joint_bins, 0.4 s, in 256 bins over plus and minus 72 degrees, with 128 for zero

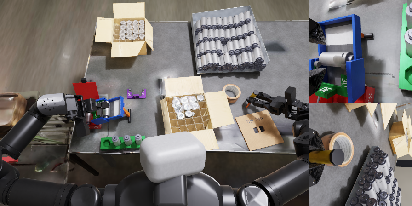R joints 96 -116 -45 -49 -98 -30 56, 547 -477 91, 62 62 -49, 71 -71 0, 22. L joints 92 97 90 -107 -41 -44 -36, 459 305 144, 40 -30 -87, -5 94 -35, 44. Camera -38 29 1153, 46 2 -89, 1 -100 -1

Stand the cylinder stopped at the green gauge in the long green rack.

129 128 128 129 127 127 128 139 133 131 123 125 121 138 128 124
